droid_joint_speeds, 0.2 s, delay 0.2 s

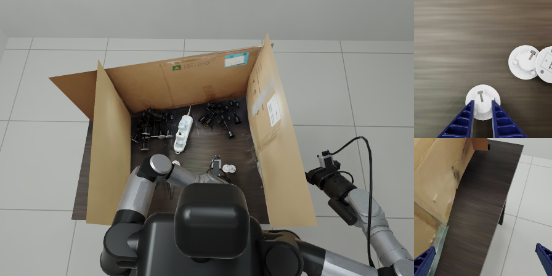R joints 67 -87 -36 -119 19 -14 7, 331 -413 231, 74 32 -59, 37 -93 -4, 103. L joints -76 11 -100 -94 35 79 -29, 300 -46 18, 47 0 -88, 0 -100 0, 20. Camera 40 -24 1305, 34 2 -94, 2 -100 -1

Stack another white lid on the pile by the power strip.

[0.00, 0.00, 0.00, 0.00, 0.00, 0.00, 0.00, 0.00, -0.09, 0.08, 0.10, -0.18, 0.12, 0.08, 0.03, 0.93]
